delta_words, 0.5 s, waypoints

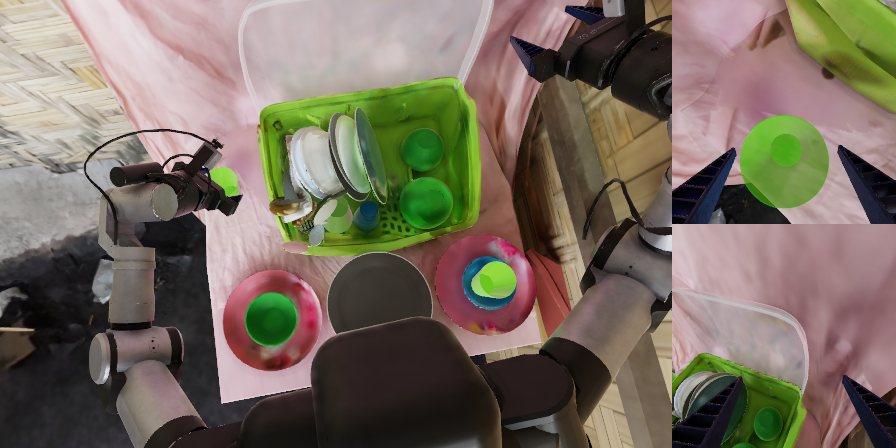R 312 569 454, -47 41 78, 86 1 52, 103. L -266 986 349, 34 82 47, 79 1 -61, 103. Camera 1076, 0 97 25, 100 0 0

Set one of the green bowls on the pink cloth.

R down 1 away 1 L left 3 up 51 near 44 tipaway 0 close 41
